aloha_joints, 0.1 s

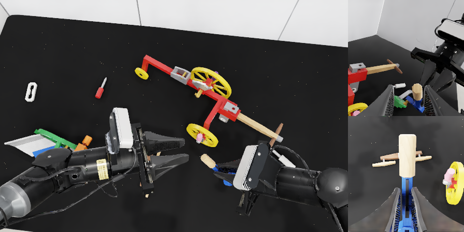R joints 14 75 -43 61 49 -95, 245 -92 152, 22 76 -61, 95 -30 -3, 10. L joints -29 84 -40 65 -52 -62, 263 -2 213, 28 -95 -12, -89 -31 32, 30. Camera 103 -8 800, 36 3 -93, 9 -100 0
[-0.498, 1.458, -0.706, 1.131, -0.903, -1.084, 0.30, 0.238, 1.315, -0.748, 1.068, 0.852, -1.655, 0.10]

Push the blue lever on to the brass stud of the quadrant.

[-0.500, 1.457, -0.705, 1.132, -0.904, -1.090, 0.30, 0.266, 1.308, -0.759, 1.161, 0.812, -1.700, 0.00]
